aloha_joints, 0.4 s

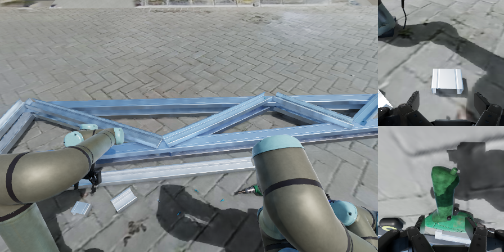R joints -3 -105 146 -105 -54 -132, 281 -498 93, 60 34 -72, -51 86 -3, 68. L joints 94 -69 104 -85 -80 12, 362 514 85, -64 14 -76, 20 98 1, 88. Camera -112 15 985, 71 -1 -71, -3 -100 -1
[1.647, -1.212, 1.820, -1.489, -1.395, 0.218, 1.00, -0.051, -1.827, 2.543, -1.828, -0.946, -2.310, 0.77]

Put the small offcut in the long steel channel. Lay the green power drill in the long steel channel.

[1.657, -1.139, 1.793, -1.473, -1.375, 0.229, 1.00, -0.066, -1.727, 2.544, -1.879, -0.955, -2.375, 0.75]
